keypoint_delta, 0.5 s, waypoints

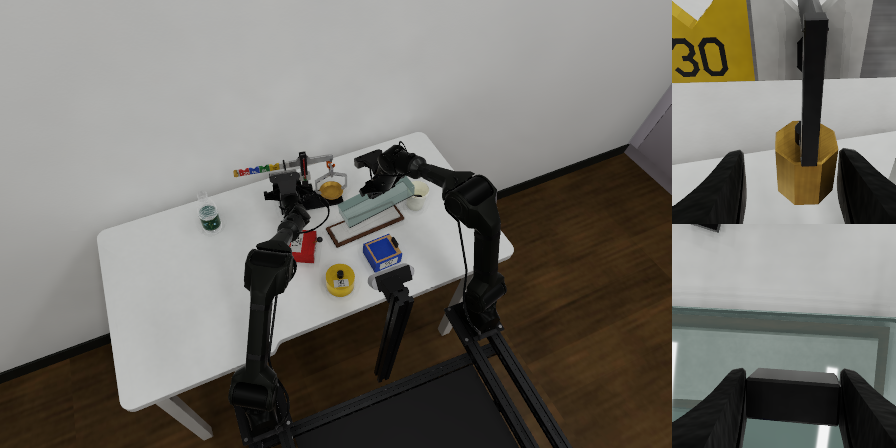R 125 1052 864, -10 96 25, 87 -3 48, 37. L -158 1043 914, -23 27 93, 97 2 24, 39. Camera 1181, 0 81 58, 100 0 0

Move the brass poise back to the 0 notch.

R501528500513501495493504481 L508485477505495503496497500
